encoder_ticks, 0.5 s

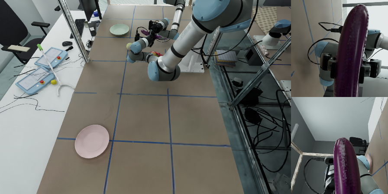R joints 14 -70 84 31 68 95, 372 -81 247, 51 86 9, 8 5 -100, 34. L joints -35 -144 -55 -214 -146 -116, 326 -55 247, -49 -84 -23, -7 -23 97, 32. Camera 369 1114 1016, 2 -56 -83, -100 -3 0
2212,1253,3007,2402,2827,3127,34,1653,405,1428,-382,391,730,32

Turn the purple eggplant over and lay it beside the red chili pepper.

2212,1252,3009,2397,2827,3127,0,1653,405,1428,-382,391,730,71
